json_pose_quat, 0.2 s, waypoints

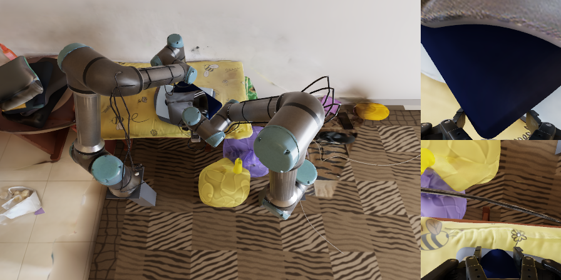R 284 52 109, 31 -2 -95, -5 100 -3, 51. L 593 149 105, 0 0 -100, -31 95 0, 87. Camera -277 -23 1168, 42 0 -91, 1 -100 0
{"right": {"position": [0.284, 0.052, 0.109], "rotation": [0.157, -0.030, 0.987, -0.013], "gripper": 0.051}, "left": {"position": [0.593, 0.149, 0.105], "rotation": [0.001, -0.156, 0.988, -0.001], "gripper": 0.087}}

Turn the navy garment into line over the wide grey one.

{"right": {"position": [0.290, 0.051, 0.117], "rotation": [0.158, -0.040, 0.987, -0.008], "gripper": 0.050}, "left": {"position": [0.590, 0.151, 0.112], "rotation": [0.001, -0.164, 0.986, -0.002]}}
